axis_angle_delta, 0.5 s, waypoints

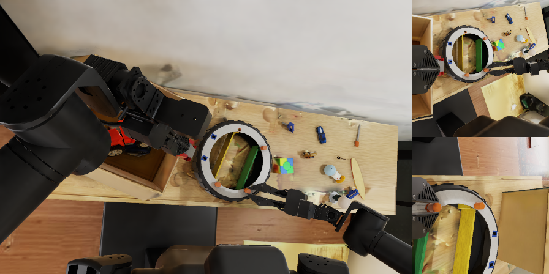R 196 -207 106, 12 70 -71, 99 -16 0, 15. L 314 113 419, -20 -54 -82, -94 34 0, 0. Camera 277 230 1019, 9 -27 -96, 8 -96 28

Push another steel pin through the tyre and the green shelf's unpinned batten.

right position: 0.0 0.0 -0.2; rotation: -0.84 0.32 0.43 0.6; gripper: 3.2
left position: 0.0 -0.1 0.0; rotation: 0.09 0.25 -0.96 0.1
